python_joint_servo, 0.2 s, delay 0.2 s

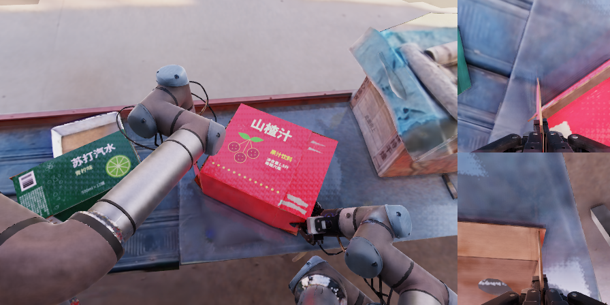R joints 43 -123 155 -102 -54 -119, 294 -200 87, 25 61 -75, -92 40 2, 4. L joints 59 -71 94 -102 -101 131, 509 100 153, -27 -8 -96, 34 -94 -2, 3. Camera 60 25 995, 48 -4 -87, -8 -100 0
right.servo_j([0.753, -2.152, 2.709, -1.776, -0.938, -2.074])
right.gripper.move(0.004)
left.servo_j([1.034, -1.246, 1.641, -1.776, -1.767, 2.282])
left.gripper.move(0.003)

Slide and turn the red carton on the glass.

right.servo_j([0.743, -2.092, 2.671, -1.789, -0.947, -2.092])
right.gripper.move(0.000)
left.servo_j([1.031, -1.248, 1.633, -1.785, -1.781, 2.194])
left.gripper.move(0.000)
